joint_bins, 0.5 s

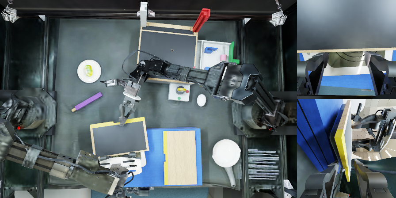R joints -20 44 -8 87 81 -35, -36 83 125, -90 41 -14, -13 6 99, 32. L joints -23 15 0 0 76 60, -158 89 135, 3 2 -100, 11 -99 -2, 63. Camera -4 5 848, 8 -2 -100, 0 -100 2

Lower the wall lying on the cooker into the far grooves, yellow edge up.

128 128 128 128 128 128 128 130 127 130 128 127 130 254
